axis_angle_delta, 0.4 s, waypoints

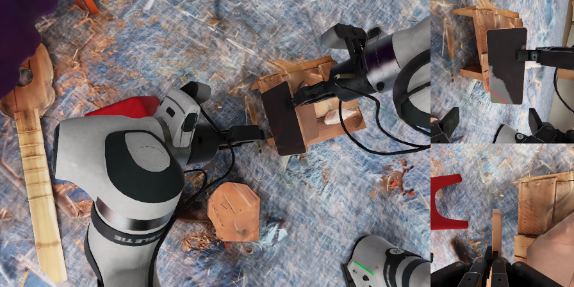R 518 -27 228, -1 48 -88, 0 -88 -48, 6. L 462 106 252, -12 -83 -54, -1 -54 84, 89. Camera 449 258 772, 4 -16 -99, -26 -96 14

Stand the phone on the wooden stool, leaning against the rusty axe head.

right position: -0.9 -1.7 -1.1; rotation: 0.60 0.32 0.73 1.2; gripper: 0.0
left position: 0.6 1.4 1.3; rotation: 0.23 0.97 0.04 1.1
